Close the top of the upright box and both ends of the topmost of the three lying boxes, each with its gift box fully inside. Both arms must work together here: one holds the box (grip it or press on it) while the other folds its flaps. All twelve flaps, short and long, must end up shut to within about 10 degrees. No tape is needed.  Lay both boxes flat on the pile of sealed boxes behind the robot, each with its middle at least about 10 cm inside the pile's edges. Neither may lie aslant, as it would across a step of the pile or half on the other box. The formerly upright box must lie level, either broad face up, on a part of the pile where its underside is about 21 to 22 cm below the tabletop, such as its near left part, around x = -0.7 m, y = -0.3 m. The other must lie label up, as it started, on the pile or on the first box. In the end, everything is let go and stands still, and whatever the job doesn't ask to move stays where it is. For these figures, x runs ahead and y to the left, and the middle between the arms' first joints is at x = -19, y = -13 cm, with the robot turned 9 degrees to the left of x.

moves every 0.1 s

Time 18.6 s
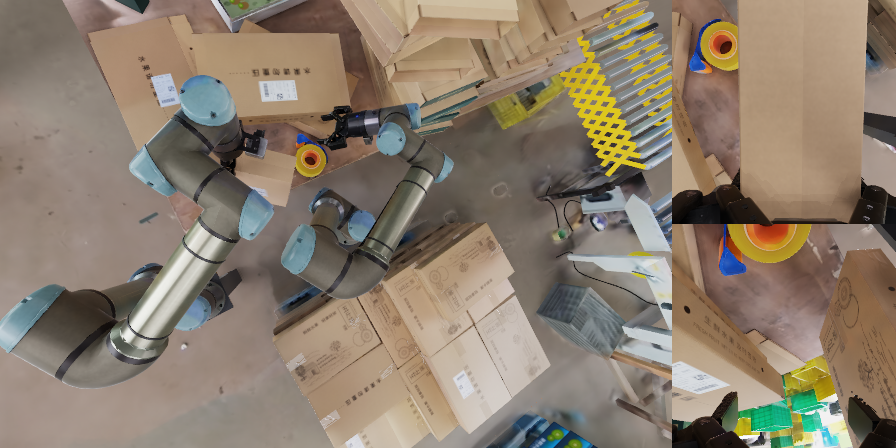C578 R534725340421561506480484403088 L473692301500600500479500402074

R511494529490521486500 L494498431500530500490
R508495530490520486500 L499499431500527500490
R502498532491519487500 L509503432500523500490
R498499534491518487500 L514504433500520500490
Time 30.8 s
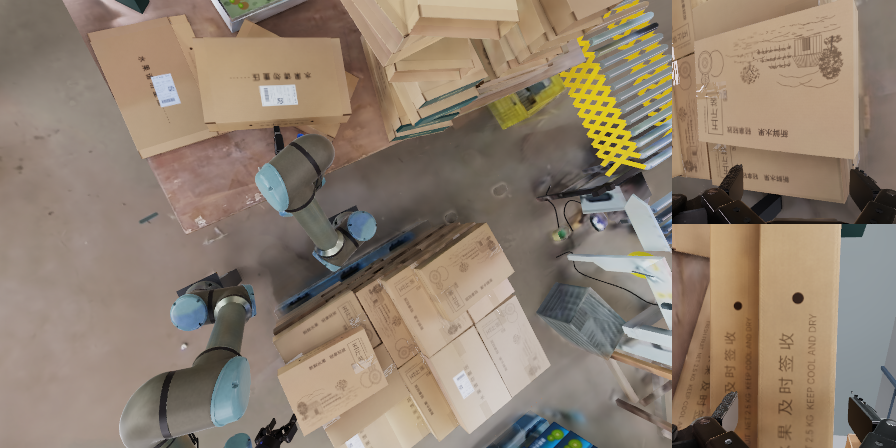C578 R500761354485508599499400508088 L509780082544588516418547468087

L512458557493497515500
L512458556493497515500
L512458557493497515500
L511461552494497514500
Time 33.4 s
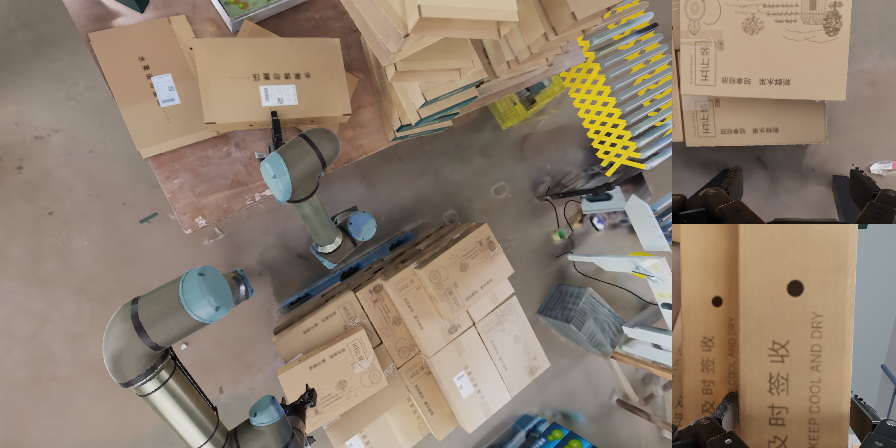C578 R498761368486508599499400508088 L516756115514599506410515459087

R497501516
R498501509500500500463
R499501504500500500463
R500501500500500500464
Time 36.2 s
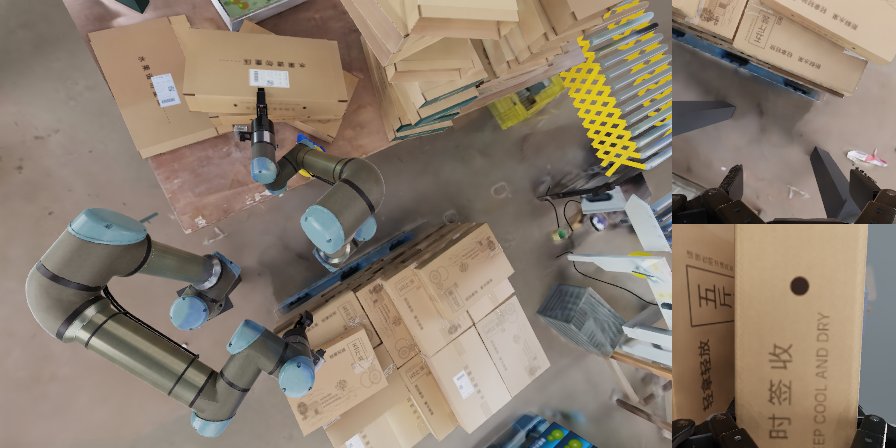C578 R488739375496535594498406535074 L512728182504600503439504421087

R498460522482500499490 L489473574499481500500
R498462524483500499490 L484479572500479497500
R498462525482500500490 L481483571502477496500
R499464527482500500490 L475490569504474493500
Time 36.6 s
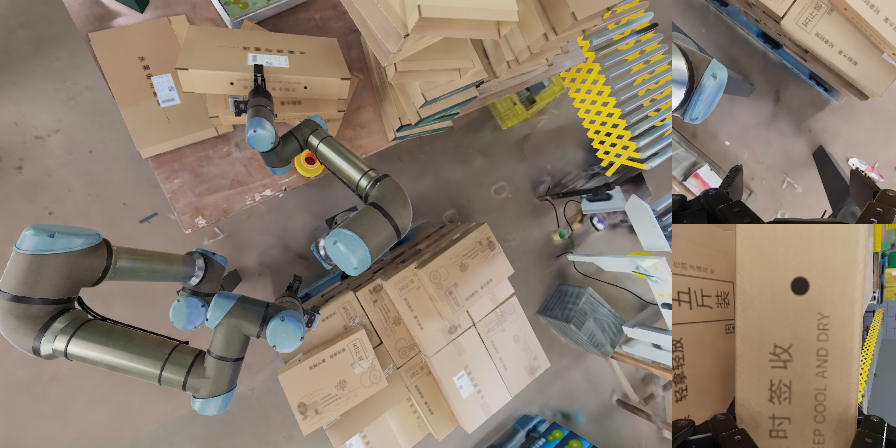C578 R488726383497556583497417556074 L507721208506600505463507407087

R499464528482501500490 L472494568505472491500
R499464529483500499490 L468499566506469489500
R498462529483500499490 L465501565507468488500
R497461529483500499490 L463503564508467487500
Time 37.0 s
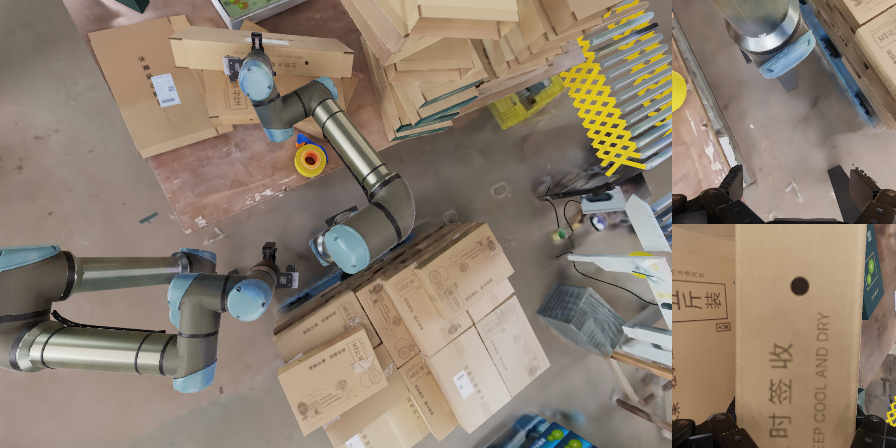C578 R487714394498573568496432573074 L496720233516597517502517401087

R496462529483500500490 L464502564509467487500
R492462528483500500490 L464503565508467487500
R489462528483500500490 L464503565508467487500
R486465526483500499490 L464504564509469486500
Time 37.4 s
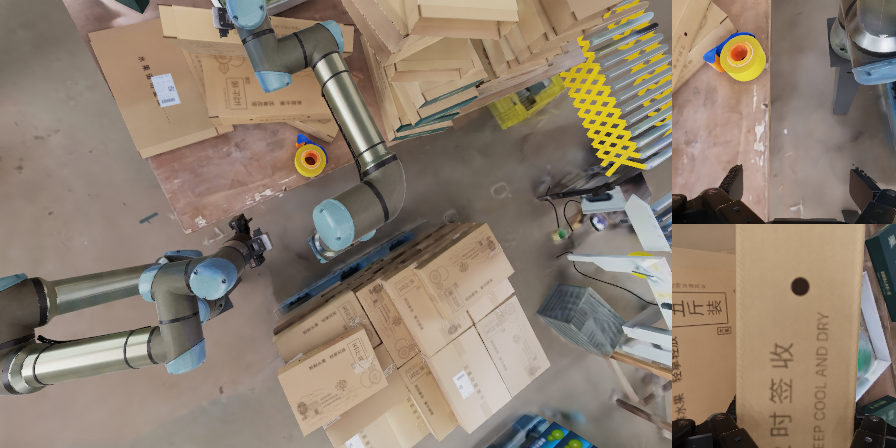C578 R485701403498587549496451587074 L483721257522591535545522413087

R487471524483500499490 L467505562511471485500
R491479514483497499490 L471507558513475483489
R495484506483494499490 L474509555514478482489
R504491491484488498490 L479510549516484481472
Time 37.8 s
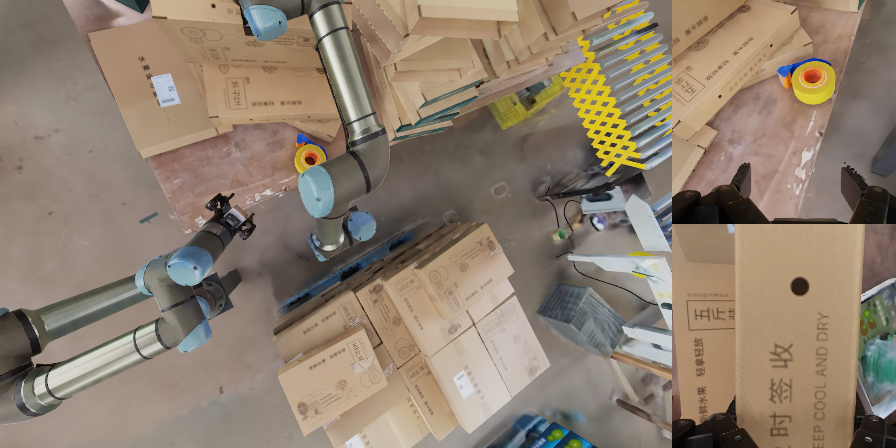C578 R482695408498596528490472596074 L473723278527578556573521435075

R509494485485485497490 L482511545517487482483
R514497479486481497490 L487512538517491483470
R513497480487480497490 L489511535516493484485
R512498482491478498490 L491511530515495486476
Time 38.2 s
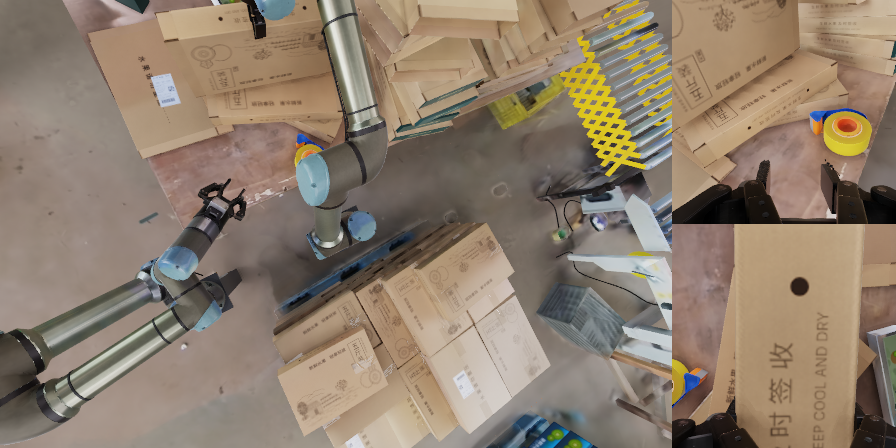C578 R486695401498599511470489595074 L469726291534560573584516448045

R510499484494476498490 L492511528514495487488
R510500486497474498490 L493511525513495488479
R510500486498473498490 L493510525512496489489
R510501486499473499490 L493510523512496489478
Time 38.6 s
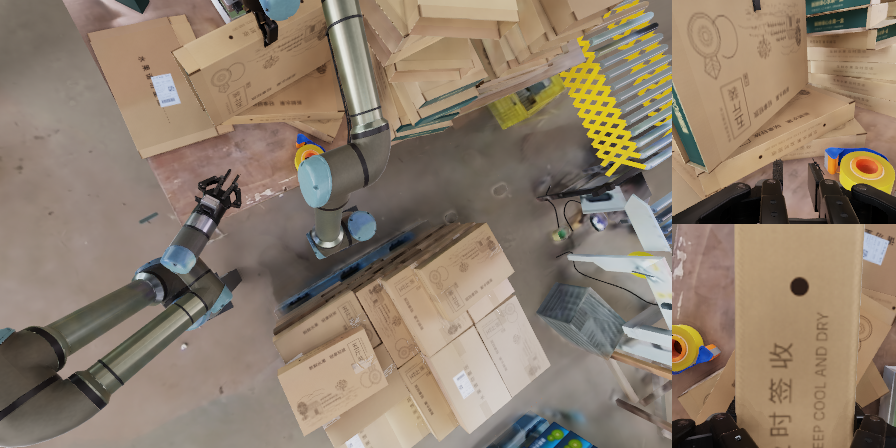C578 R489696396499600504442496581074 L467728301538540583589510455023

R510501487499473499490 L493510523512496489488
R510500486499473499490 L493510522512496489476
R510500487499473499490 L493509522511496490487
R510502488499475499490 L494508517509497492489
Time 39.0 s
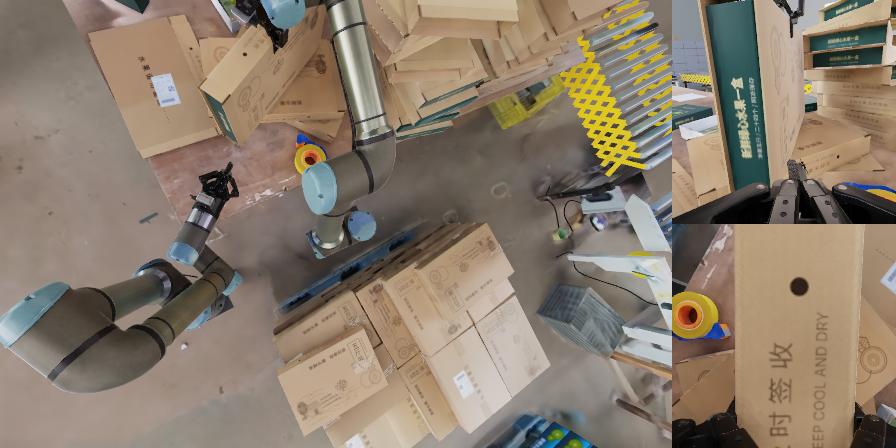C578 R493697390500600501415499553074 L464732310538519591592502461000

R508504489499476499490 L496506513507498494500
R505509493499485500490 L498503507503499497500
R503514497500493500490 L499502503
R501513500
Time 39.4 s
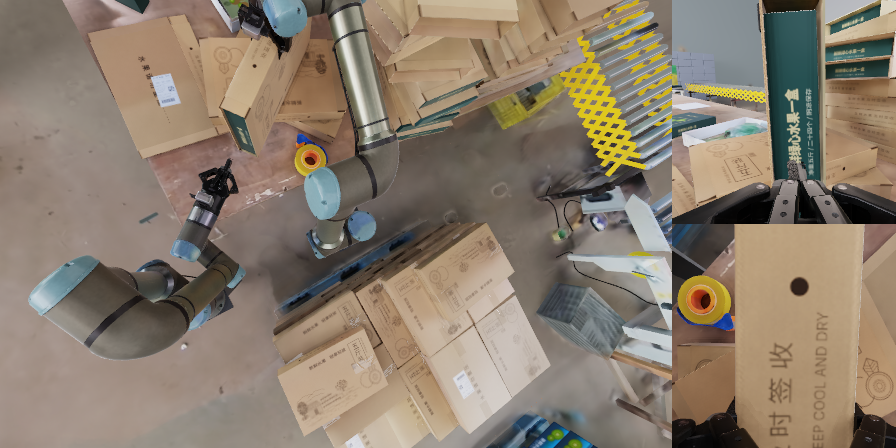C578 R494701388500600499408501538074 L464733313537514592593500462000

R501510500
R500505499
R500504500
R499504500
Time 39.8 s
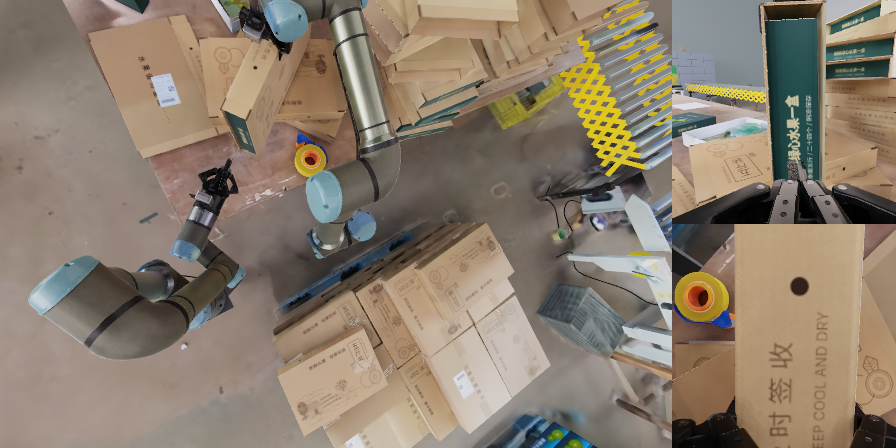C578 R495702388500600501408500538074 L464733313537514592593500462000

R499504500
R499504500
R499504500
R499504500
R499504500
R499504500
R499504500
R499504500 L502494503501500499500
R499504500 L503488507502500499500
R499504500 L507472517505500497500
R499504500 L509460523507500496500
R499504500 L513448531509500494500
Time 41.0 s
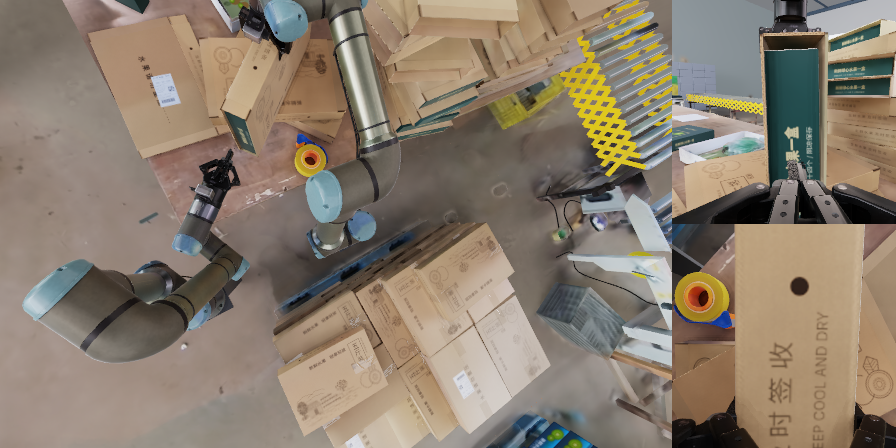C578 R495702388500600501407500538074 L467722319538507592593498462000

R500504500 L514445533509501494500
R500504500 L515463536506501496500
R499504500 L514483535
R499504500 L511499527
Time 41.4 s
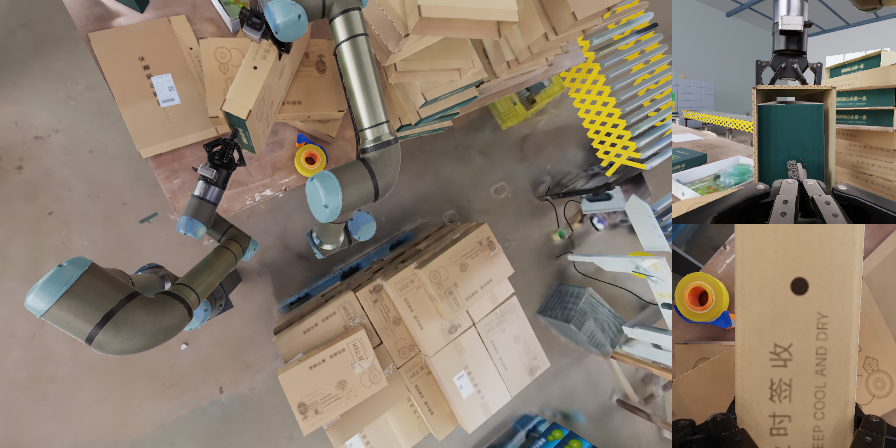C578 R495702388500600501407500538074 L472711331538499592592496462000

R499504500 L507499519
R500504500 L505500512
R500504500 L504500512
R500504500 L504500511
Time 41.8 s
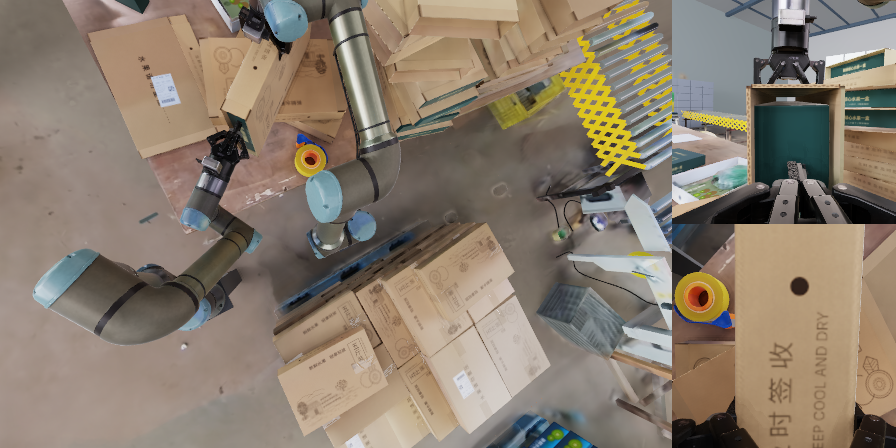C578 R495702388500600501407500538074 L474710336538499592592496461000

R499504500 L504500511
R499504500 L504500510
R499504500 L504500511
R499504500 L504500511
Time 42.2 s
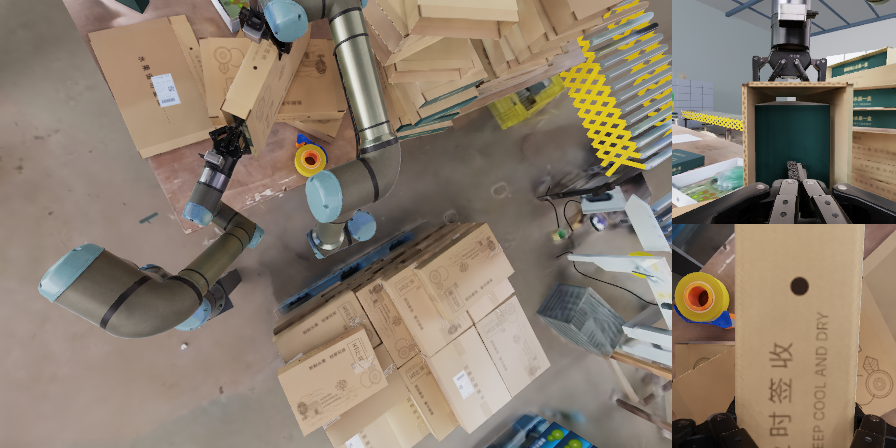C578 R495702388500600501407500538074 L476711340538499592592496462000

R499504500 L504500511
R499504500 L504500510
R499504500 L503499509
R499504500 L502499506
